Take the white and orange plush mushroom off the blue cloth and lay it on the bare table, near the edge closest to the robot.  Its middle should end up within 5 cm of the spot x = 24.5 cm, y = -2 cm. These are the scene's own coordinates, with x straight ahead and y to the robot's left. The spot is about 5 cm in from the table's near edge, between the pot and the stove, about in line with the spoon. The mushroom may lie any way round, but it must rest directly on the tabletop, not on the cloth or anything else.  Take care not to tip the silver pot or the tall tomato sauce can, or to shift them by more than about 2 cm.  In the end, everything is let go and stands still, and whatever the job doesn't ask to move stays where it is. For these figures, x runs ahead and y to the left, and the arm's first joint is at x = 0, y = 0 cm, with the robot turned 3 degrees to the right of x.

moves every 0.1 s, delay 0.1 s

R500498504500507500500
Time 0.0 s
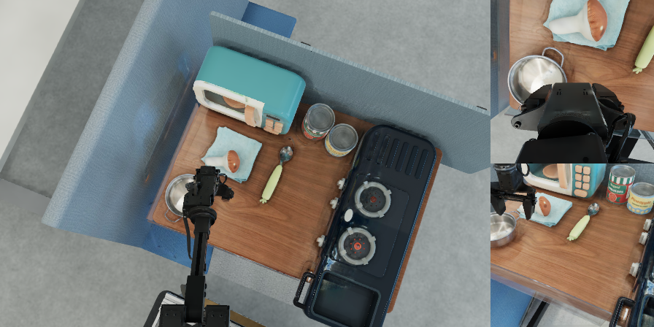C579 R481764282501600498401501516056

R500496507500514499500
R500494512500517499500
R500495515500517500500
R500497517500517500500
R501499517499517499500
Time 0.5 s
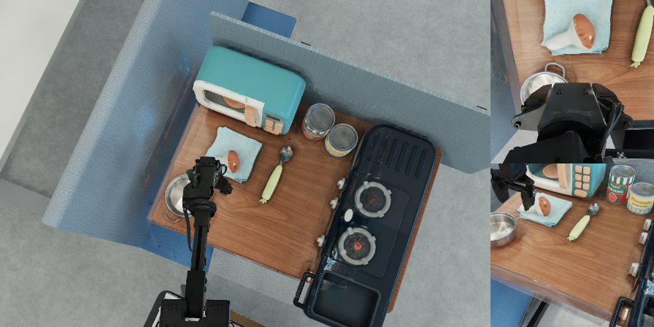C579 R481760288501600500409501541056

R501501517499517499500
R500502517499517499500
R500504517499517500500
R500506516500516500500
R500506510499510499500
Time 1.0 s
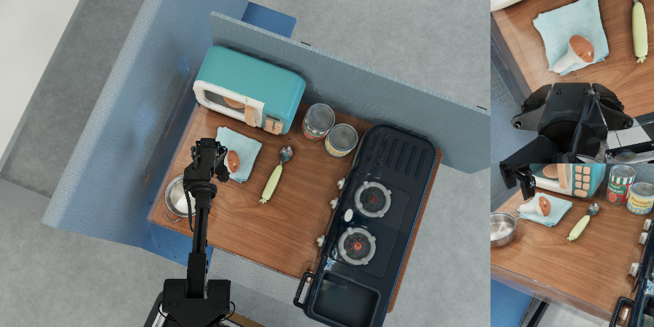C579 R481760297501600500426500567056

R500506507499508499500
R500506507499509500500
R500506507499508500500
R500506506499507499500
R500505503499504499500
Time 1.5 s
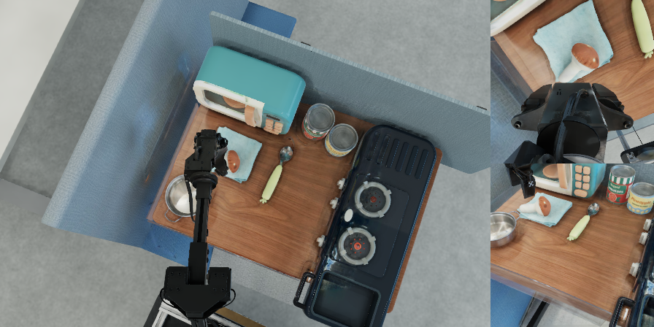C579 R481761301501600500438500578056

R500506502499508500500
R500507503500513499500
R500507503500511499500
R500505502500504500500
R499503500
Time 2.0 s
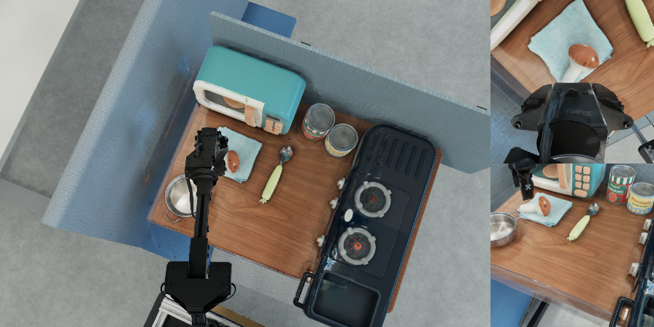C579 R481763302501600499451501587056

R499502500
hold
R500502500
R500502500
R500502500
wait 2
R499513501
R499525502
R499532500
R499534498
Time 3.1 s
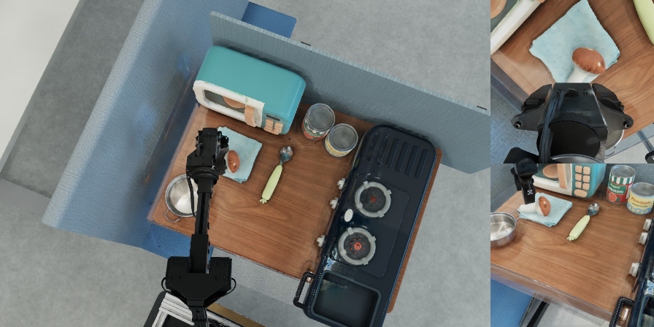C579 R482769303501600501451500587056

R499526498
R499519498
R499509499499500500460
R499503499499500500460
R499501499499500500460
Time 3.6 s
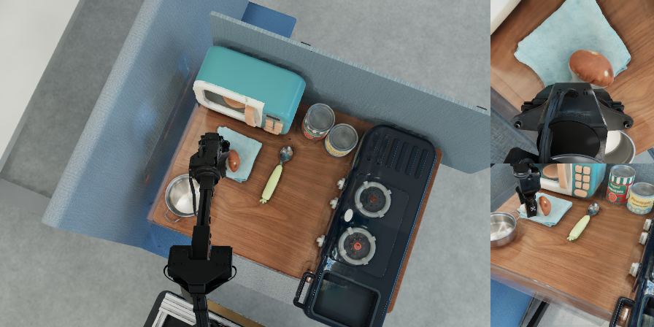C579 R482778303501600500452501587035

R499501499499500500475
R499500499499500500477
R499500499500500500478
R499501499500500500478
hold
R500488498
R500477498
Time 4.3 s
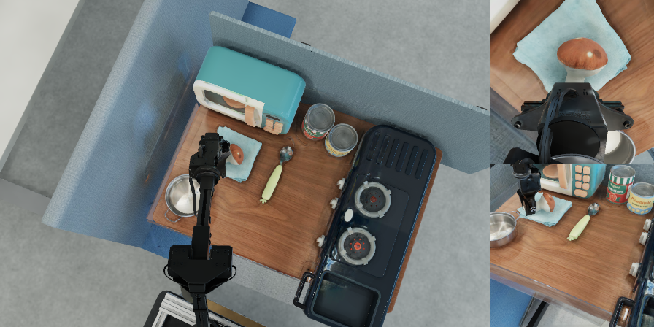C579 R482778303501600499452501587022

R505463492
R508453486
R506466491
R505486496
R502498497
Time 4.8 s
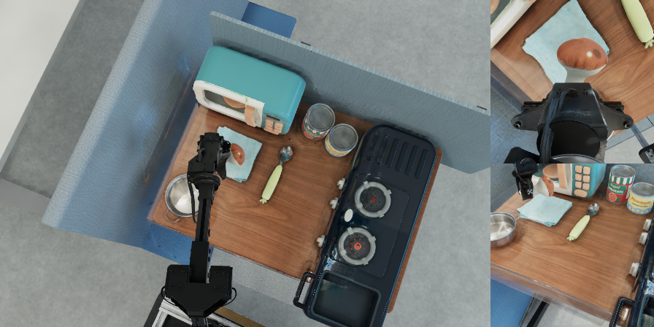C579 R483764300501600501452499587022

R502499498
R502499498
R501499498
R501498498
R502498498
R502499498
R501499498
R501499498
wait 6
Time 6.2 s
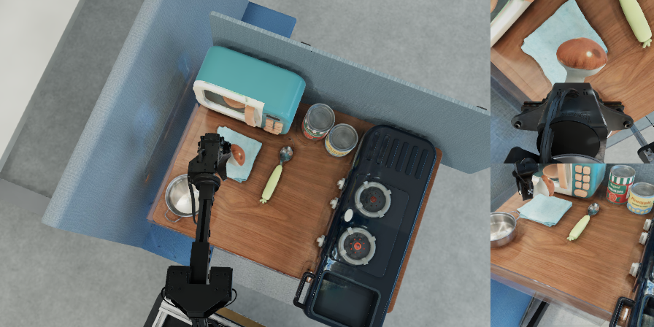C579 R483764300501600500452500587022

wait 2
R507499487
R514498474
R513496480
R513493482503501499490
R515496475
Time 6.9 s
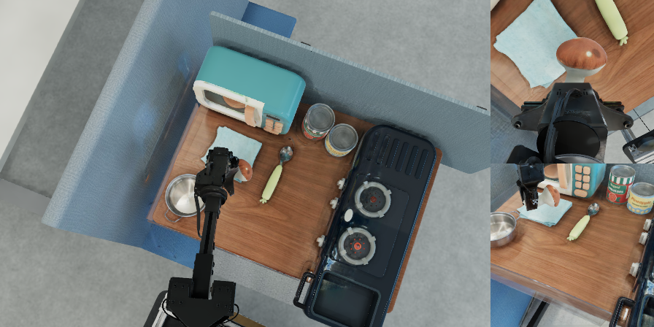C579 R487765290501600496451504587022

R518496469
R513495482
R513496482
R515498476
R518499469
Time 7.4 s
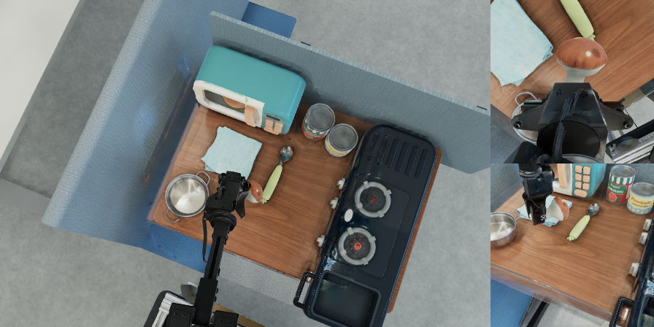C579 R493765278501600496450504587022

R513497482
R512499482
R515503476
R518504469
R513501482502502500490
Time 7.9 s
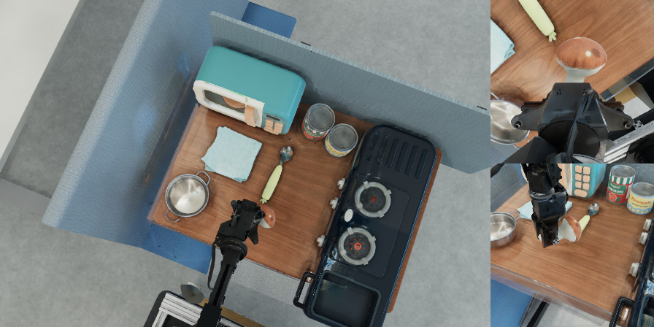C579 R500766264501600496450504586022

R510509489502502500490
R508516492
R506518489
R505515492
R504512494
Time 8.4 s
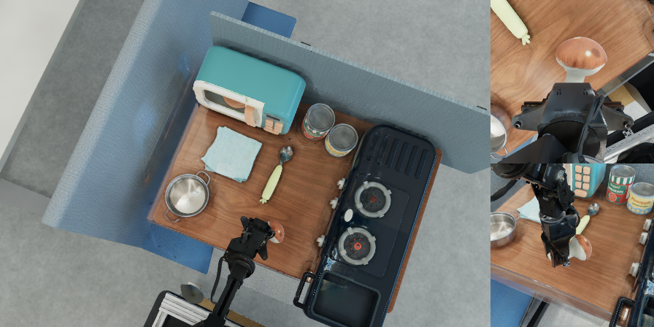C579 R505771258501600498450502587022

R502511498
R501510501
R500510501
R500509501
R500509501
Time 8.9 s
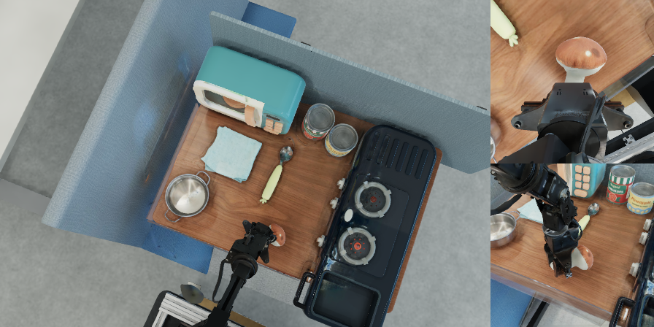C579 R506776257501600498451502587022

R500508502
R500507501
R500504502
R500502502
hold
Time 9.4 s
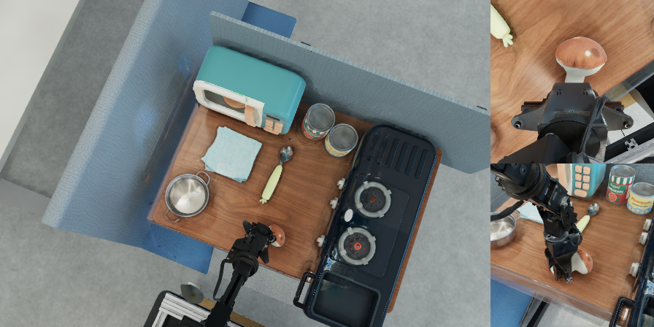C579 R506778256501600498450502587022

hold
hold
hold
hold
hold
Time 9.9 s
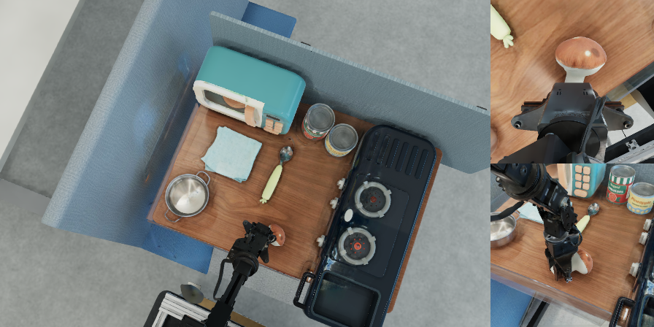C579 R506779257501600498451502587022

R500500500500500499514
R500500500500500500514
R500499500500500500512
hold
hold
hold
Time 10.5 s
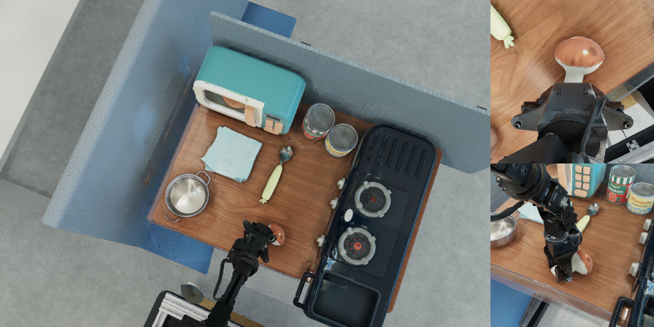C579 R506779257501600499451502587034

hold
R500485500500500500522
R499470499500500500522
R498454495501500499513
R497443493
R499462495503500498500
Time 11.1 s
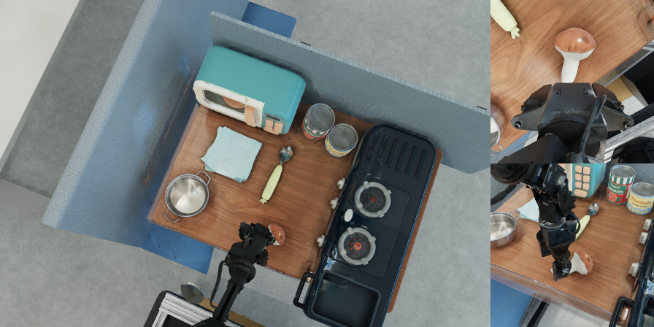C579 R504768254499600496451503587055

R502485500503500498500
R502498500
R502499499
hold
R501499499
R501499500
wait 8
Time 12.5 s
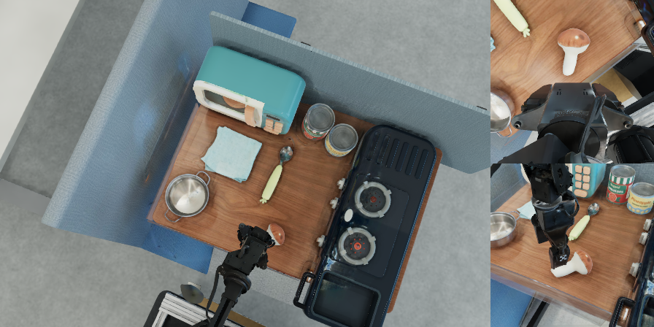C579 R504760254501600500451500587055

hold
hold
hold
hold
hold
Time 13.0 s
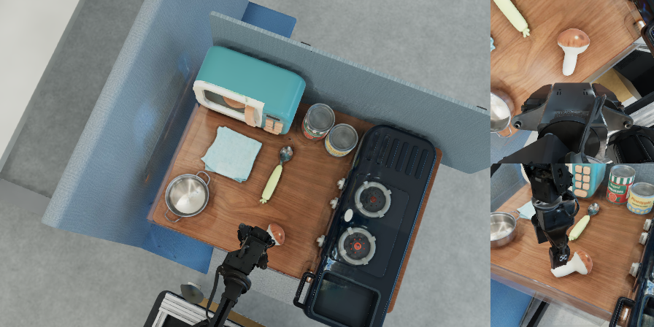C579 R504760254501600500451501587055

hold
hold
hold
hold
hold
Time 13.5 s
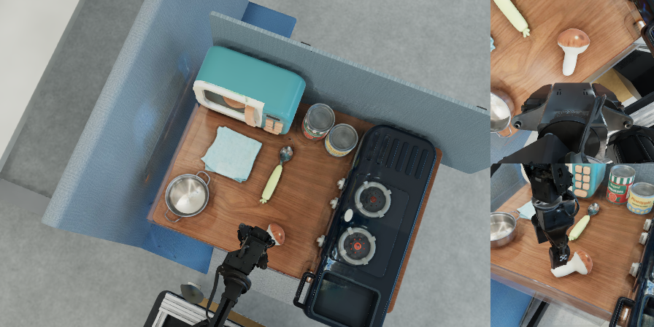C579 R504760254501600500451501587055

done
